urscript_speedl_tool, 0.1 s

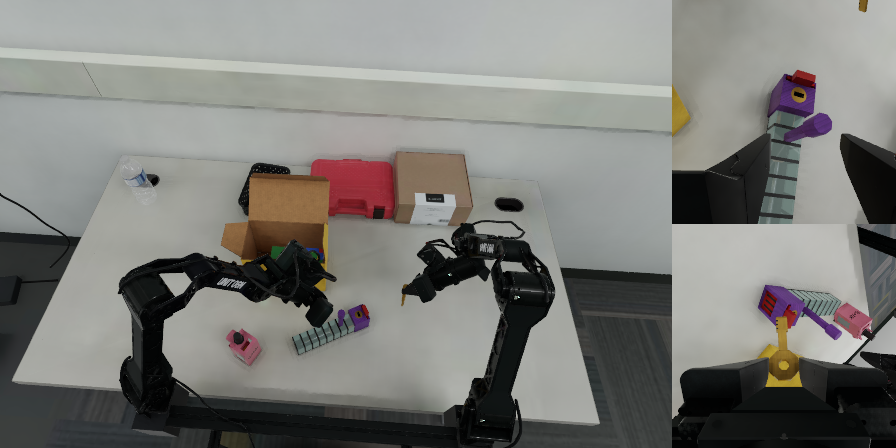R 207 965 436, -74 67 -5, -51 -60 -62, 26. L -10 960 402, 64 77 9, 51 -33 -80, 41. Camera 1136, 2 84 55, 100 -2 0

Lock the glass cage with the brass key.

speedl(in_tool([-0.020, 0.031, 0.055, -0.11, 0.06, -0.69]), a=5) # right
rq_move(255) # right
speedl(in_tool([0.000, 0.000, 0.000, 0.00, 0.00, 0.00]), a=5) # left
rq_move(122) # left
